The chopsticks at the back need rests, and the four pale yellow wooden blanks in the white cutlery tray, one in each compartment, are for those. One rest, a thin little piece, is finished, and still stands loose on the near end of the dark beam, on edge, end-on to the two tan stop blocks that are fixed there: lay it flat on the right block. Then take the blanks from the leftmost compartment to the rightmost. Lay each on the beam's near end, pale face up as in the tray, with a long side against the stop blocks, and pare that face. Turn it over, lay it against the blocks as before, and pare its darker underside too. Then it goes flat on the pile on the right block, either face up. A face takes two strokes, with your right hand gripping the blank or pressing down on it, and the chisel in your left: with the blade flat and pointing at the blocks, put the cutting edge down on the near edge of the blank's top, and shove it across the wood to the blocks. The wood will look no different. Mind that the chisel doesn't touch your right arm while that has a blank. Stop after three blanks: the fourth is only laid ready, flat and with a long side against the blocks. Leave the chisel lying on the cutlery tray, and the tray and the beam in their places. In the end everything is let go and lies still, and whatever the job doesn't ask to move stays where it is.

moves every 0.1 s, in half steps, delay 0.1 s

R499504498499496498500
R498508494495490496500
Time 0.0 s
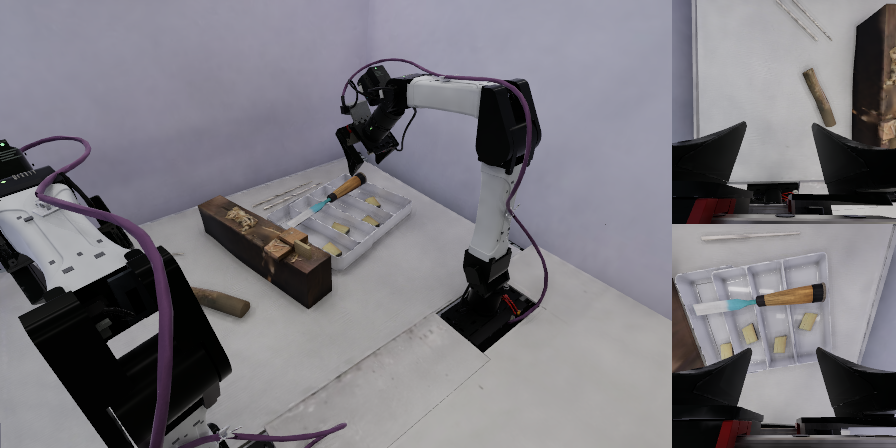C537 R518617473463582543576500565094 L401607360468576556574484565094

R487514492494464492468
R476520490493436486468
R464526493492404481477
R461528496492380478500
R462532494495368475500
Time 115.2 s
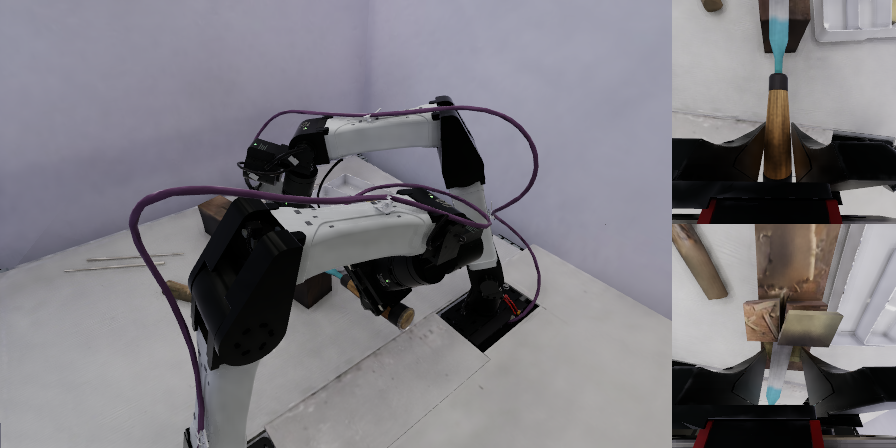C537 R480631402477596516560502580048 L514625364461573556573489567033

R497502502 L483468521518498509500
R497502502 L485468520517498507500
R497502502 L494466499512496506490
R497502502 L502466479507496507490
R497502502 L516462460503500508490
R498502504 L529468446500506507490
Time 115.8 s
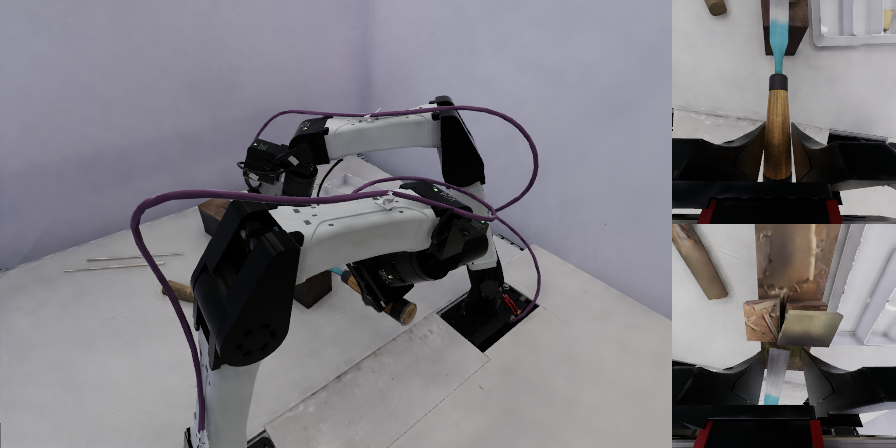C537 R480631402477596516560502580048 L515621363460572556572487568033

R497502502 L533476446498510504490
R497502502 L535480449497510499490
R501498502 L514486442498522497490
R504494499 L495492433498532497490
R509484496502500499490 L435500409497546499490
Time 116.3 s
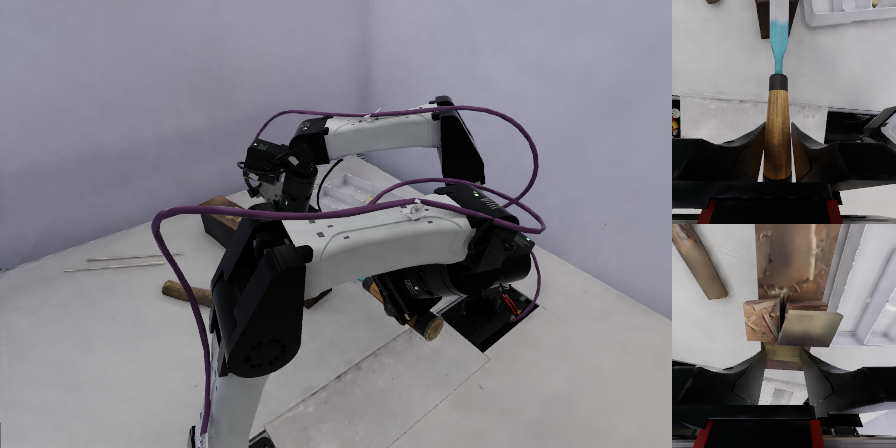C537 R480631402477596516560502580048 L523617352465572560578488561033

R517472493501502497490 L390494394497554499490
R509458496508504509490 L347492394499558498490
R503444501515506519490 L330496401498560501490
R487428506535510544490 L340512430499548503490
R473412514549512568490 L353522453499534506490
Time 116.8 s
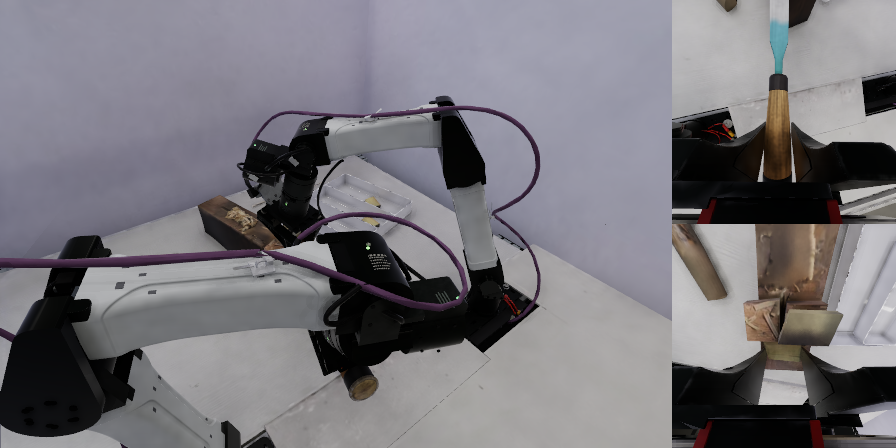C537 R480631402476595519560500580048 L498615332486574566593487534033

R475402513562514586490 L388526482500520507490
R477396513568514594490 L414526499500516510490
R484400509566512593490 L446522506498508508490
R493406507562508586490 L468516510499500506490
R496412505556506578490 L491514508
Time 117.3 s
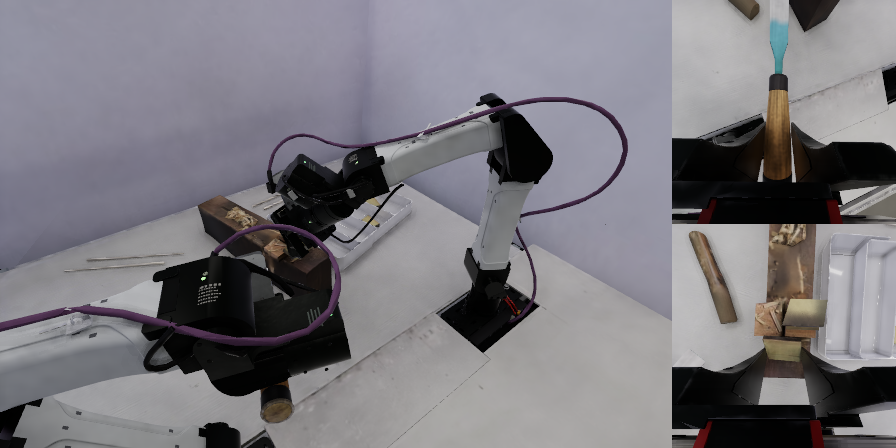C537 R479625402442565549563497578048 L477616328495573568596484525033

R504428502554502567490 L502516506
R504438502549500561490 L506516505
R504444502546498556490 L506514505
R502462503538496542490 L508514504
R500480500532492529490 L509514506
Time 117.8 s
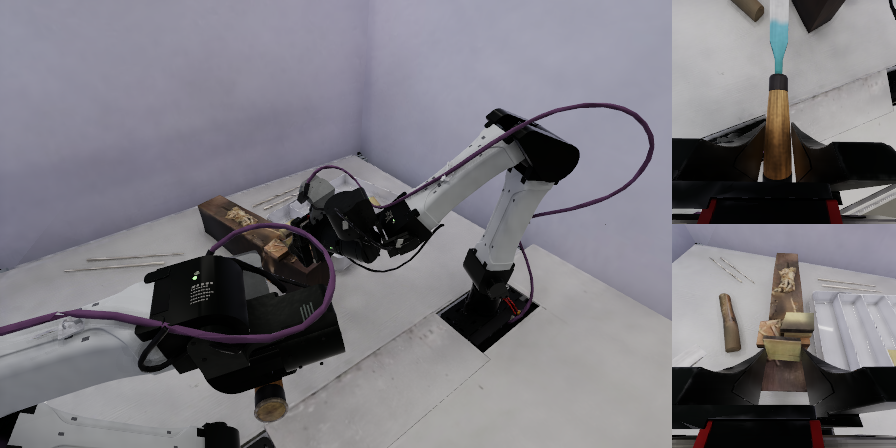C537 R479622403426526562564497577048 L475617328494574567596485525033

R496510498523492509490 L509512506
R498532497514490493490 L508506504
R498526494508492487490 L507502503
R501520494506492484490 L506500501
R503516493506492484490
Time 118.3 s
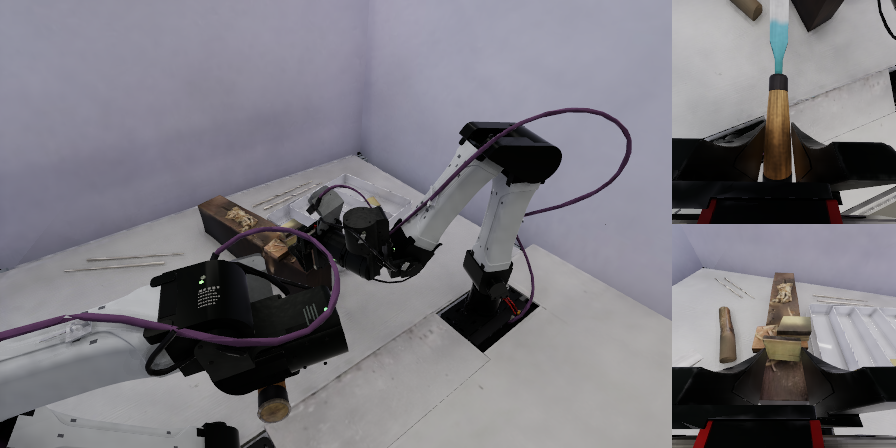C537 R478623405424509565565496576048 L476618328494574567596486524033

R503518493505492482490
R503518491505492482490
R504518492505492482490
R504518492505492482490
R503518493505492482490
R504518495504492485490
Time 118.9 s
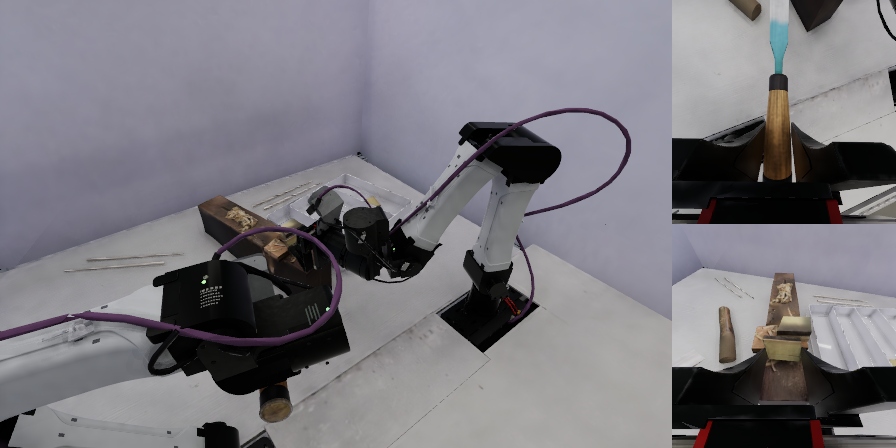C537 R478623405424509565565495576048 L477618329494574567596486524033

R504512495504494488490
R502508496502496492490
R503504498501498494490
hold
hold
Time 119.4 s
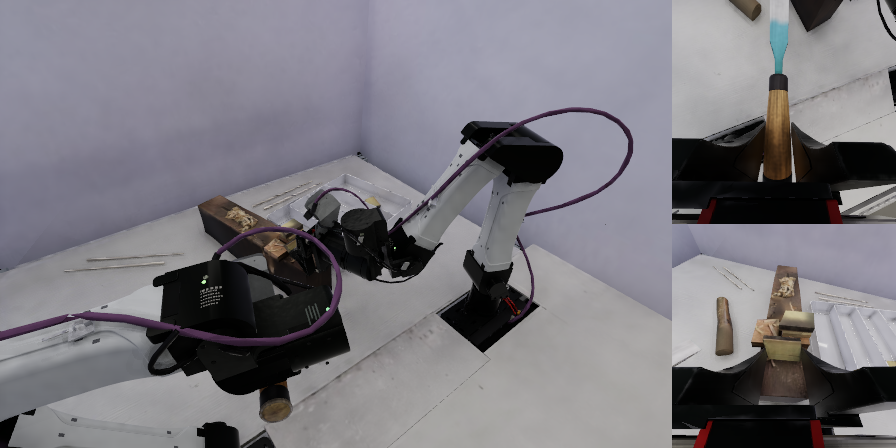C537 R479625404423513563562490578048 L477618329494574567596486524033

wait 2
R500498500
R498500501498500504490
R498504501
R500508500498500501490
R499506498499500503539
R499504498499500503539
